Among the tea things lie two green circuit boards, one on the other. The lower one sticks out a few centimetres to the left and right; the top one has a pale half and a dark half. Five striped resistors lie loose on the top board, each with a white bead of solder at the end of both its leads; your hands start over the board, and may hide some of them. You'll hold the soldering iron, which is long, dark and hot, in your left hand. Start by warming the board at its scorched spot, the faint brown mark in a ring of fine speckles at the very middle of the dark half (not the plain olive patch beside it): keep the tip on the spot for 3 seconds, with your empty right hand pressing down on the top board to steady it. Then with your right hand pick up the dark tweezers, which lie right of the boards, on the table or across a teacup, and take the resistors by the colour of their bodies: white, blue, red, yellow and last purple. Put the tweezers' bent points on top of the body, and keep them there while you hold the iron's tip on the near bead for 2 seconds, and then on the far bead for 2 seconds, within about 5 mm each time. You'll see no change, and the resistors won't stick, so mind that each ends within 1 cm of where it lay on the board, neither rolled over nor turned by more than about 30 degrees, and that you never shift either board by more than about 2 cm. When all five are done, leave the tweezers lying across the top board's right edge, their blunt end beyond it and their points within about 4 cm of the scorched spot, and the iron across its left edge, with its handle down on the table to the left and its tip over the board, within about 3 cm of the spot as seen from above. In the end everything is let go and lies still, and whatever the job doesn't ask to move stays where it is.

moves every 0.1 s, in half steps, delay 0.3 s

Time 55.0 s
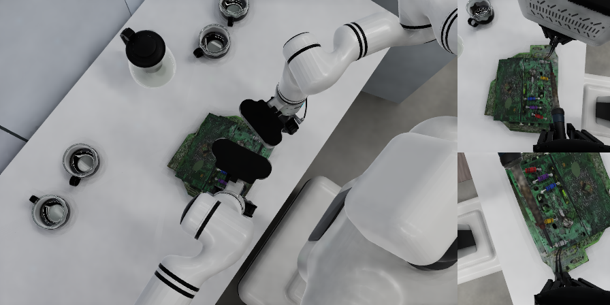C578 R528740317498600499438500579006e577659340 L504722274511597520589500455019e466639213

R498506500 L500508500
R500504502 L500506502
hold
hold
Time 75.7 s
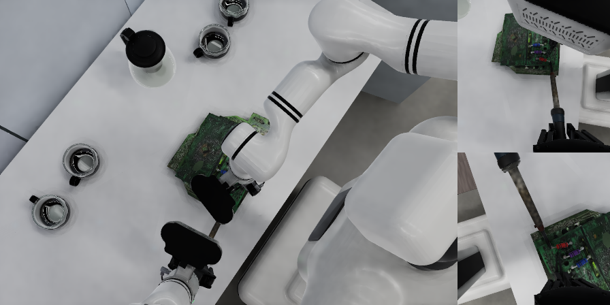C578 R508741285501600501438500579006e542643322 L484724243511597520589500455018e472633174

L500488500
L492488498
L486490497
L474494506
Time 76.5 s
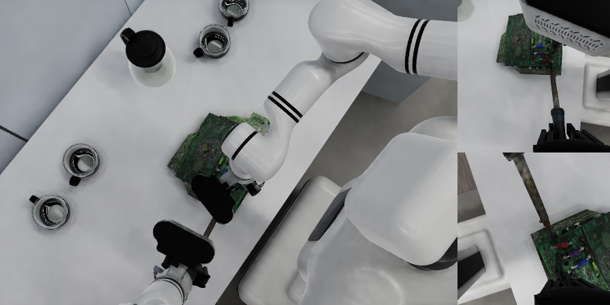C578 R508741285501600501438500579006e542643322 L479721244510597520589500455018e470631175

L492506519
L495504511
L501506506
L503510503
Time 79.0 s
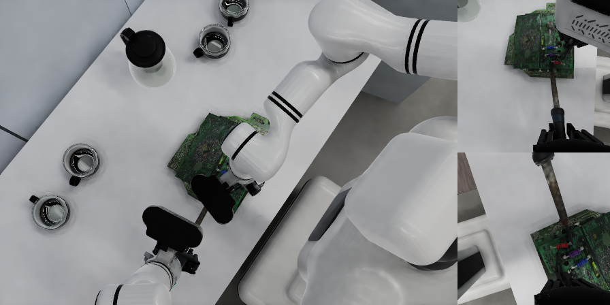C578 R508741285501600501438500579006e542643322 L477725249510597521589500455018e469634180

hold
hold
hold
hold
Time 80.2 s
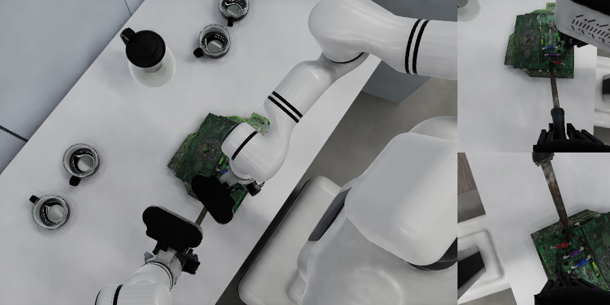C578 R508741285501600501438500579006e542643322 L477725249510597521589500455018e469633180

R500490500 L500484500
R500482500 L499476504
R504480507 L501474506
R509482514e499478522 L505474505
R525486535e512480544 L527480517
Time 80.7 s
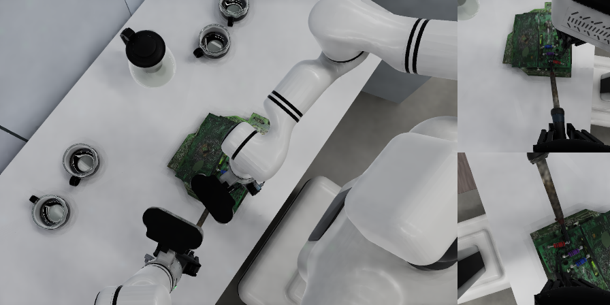C578 R508740285501600501438500579006e542642323 L477723248511597520589499455018e469632180

R535490551 L546484531
R527496543 L537490527
R525498543 L536494531
R533500545 L546498540
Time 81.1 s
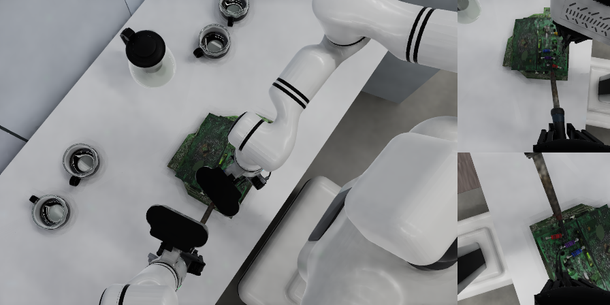C578 R512737291500600500438500578006e544639329 L482720250511598519590499456018e468632182

R535502551 L557496546
R525502541 L544498541e501534549
R520504529 L533500534e504532542
R517504525 L530500532
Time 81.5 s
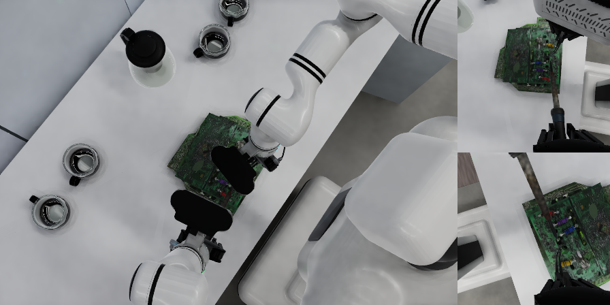C578 R518737300501600501438500579006e549639337 L491719256511597520590499456018e467636189

R514504518 L523500526
R507504512e517510508 L516500518
R505506505e512512503 L509504514
R504508501 L503508513
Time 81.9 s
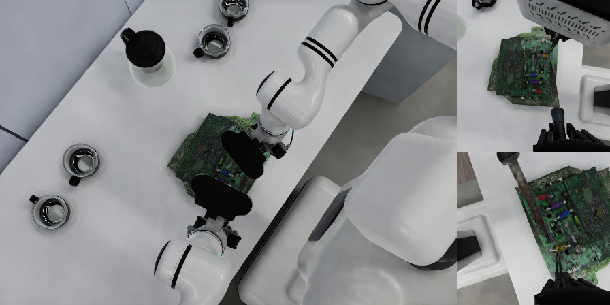C578 R522737305501600501438500579006e554638342 L497720261511597520590499455018e467640196

R505508497 L503508513
R503512497 L502508511
R501514496 L501510506
R501510496 L499506506
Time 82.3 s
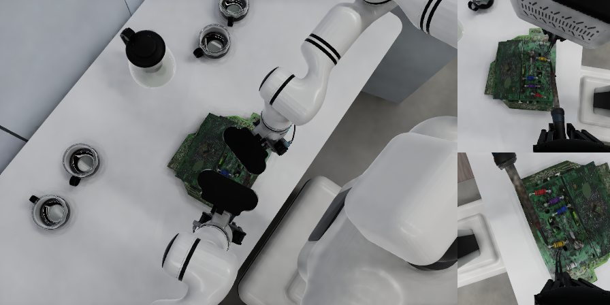C578 R522738306500600501438499579006e555640343 L498722262511598520589499455018e468642198

R501506496 L501504504
R500506498 L501504506
R500506498 L499502504
R501504496 L499500504
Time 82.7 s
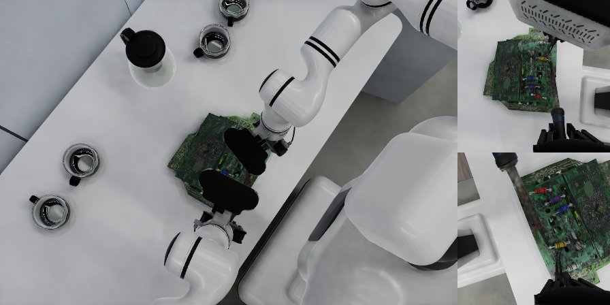C578 R522740306501600501438499579006e556641342 L498724263511597520589500455018e468643198

R503504497 L499500504
L499500504
L499498504
L499498506
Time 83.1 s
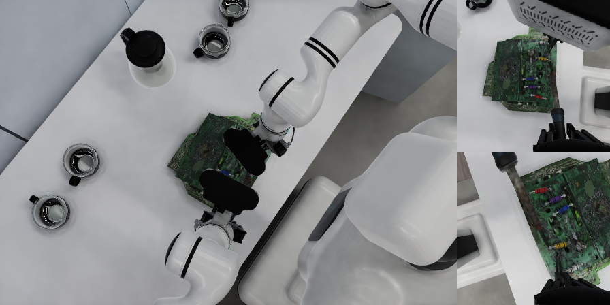C578 R522741306500600501438499579006e556641342 L499724262511597520589499455018e468643198

L499498504
hold
hold
hold
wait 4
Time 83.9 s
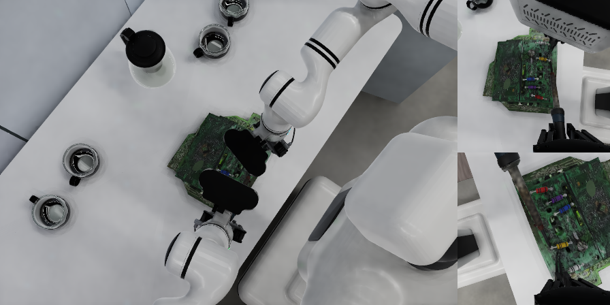C578 R522741306501600501438500579006e556641342 L498724263511597520589500455018e468644198

hold
hold
hold
hold
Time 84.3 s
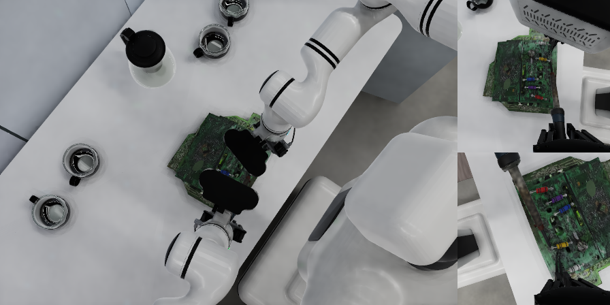C578 R522741306501600501438500579006e556641342 L498724263511597520589500455018e468643198

hold
hold
hold
hold
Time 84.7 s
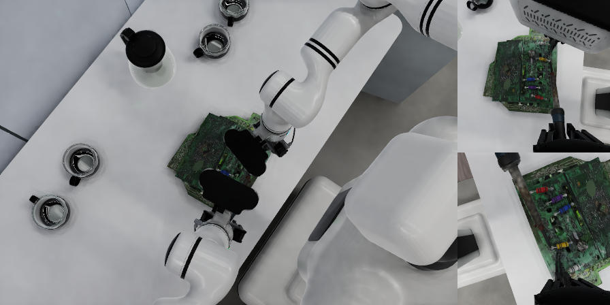C578 R522741306501600501438500579006e556641342 L498724263511597520589500455018e468643198

hold
hold
hold
hold
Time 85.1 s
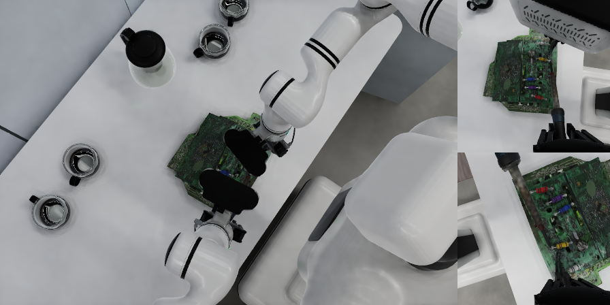C578 R522741306501600501438500579006e556641342 L498724263511597520589500455018e468643198

hold
hold
L500494500
L500488500
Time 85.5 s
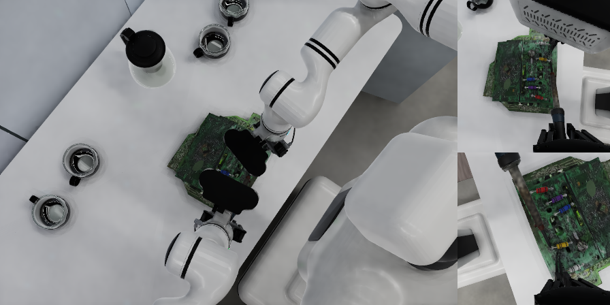C578 R522741306501600501438500579006e556641342 L498724263511597520589500455018e468643198

L494488499
L488490497
L476494507
L468496515
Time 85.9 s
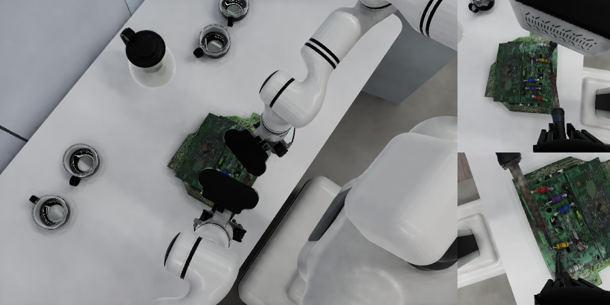C578 R522741306501600501438500579006e556641342 L498722263511597521589500455018e468642198

L476498513
L487502513
L490506516
L492504519
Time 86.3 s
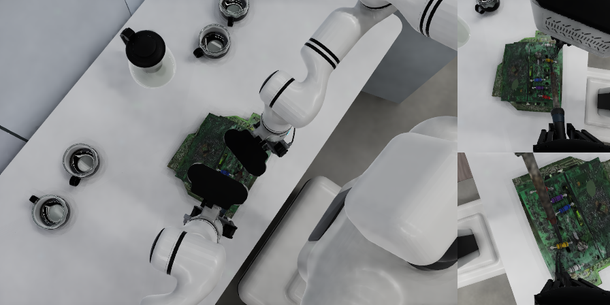C578 R522741306501600501438500579006e556641342 L493721265510597521589500455018e467641199

L495504511
L500506508
L503508507
L503512503
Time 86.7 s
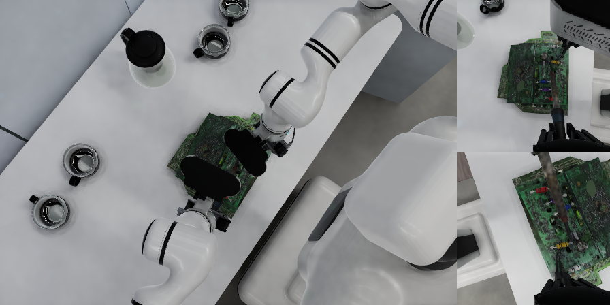C578 R522741306501600501438500579006e556641342 L491722268510597521589500455018e467640201

L500514498
L501512496
L501510496
L503510497
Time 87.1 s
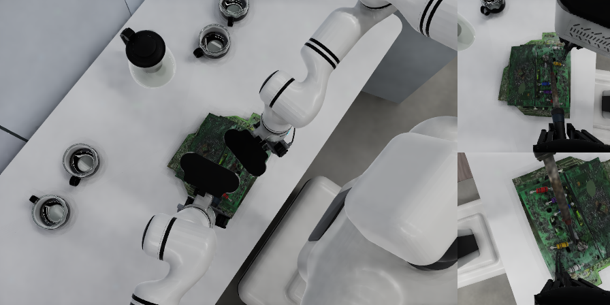C578 R522741306501600501438500579006e556641342 L491723270510597521589500455018e467641202

L503508497
L501506496
L501506496
L501504496
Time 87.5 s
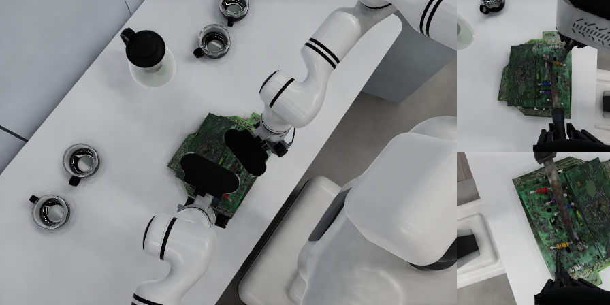C578 R522741306501600501438500579006e556641342 L491724270510597521589500455018e467642202

L503504497
L503504497
L501504496
hold
hold
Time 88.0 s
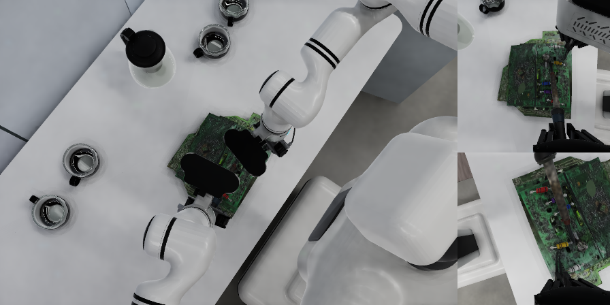C578 R522741306501600501438500579006e556641342 L491725270510597521589500455018e467642202

hold
hold
hold
hold
hold
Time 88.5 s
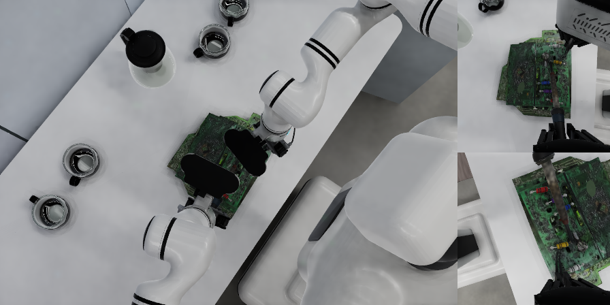C578 R522741306501600501438500579006e556641342 L491725269510597520589500455018e467642202

hold
hold
hold
hold
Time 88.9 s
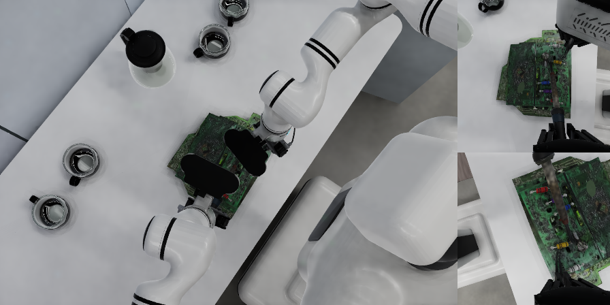C578 R522741306501600501438500579006e556641342 L491725269510597520589500455018e467642202

hold
hold
hold
hold
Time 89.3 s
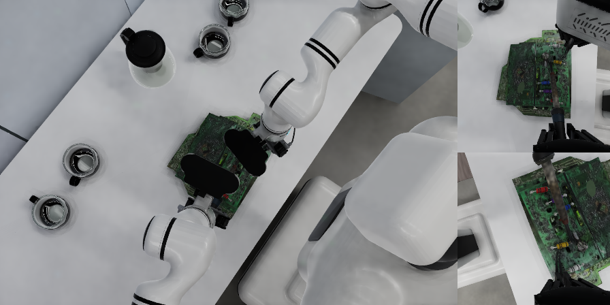C578 R522741306501600501438500579006e556641342 L491725269510597520589500455018e467642202

hold
hold
hold
hold
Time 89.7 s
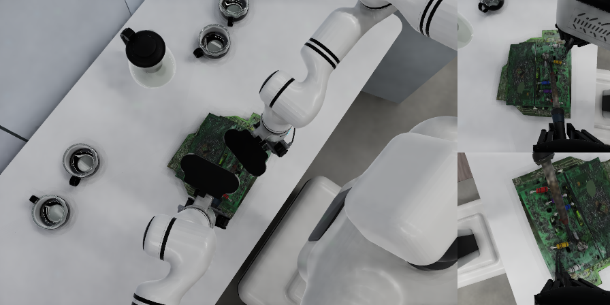C578 R522741306501600501438500579006e556641342 L491725269510597520589500455018e467642202

hold
hold
hold
L500496500
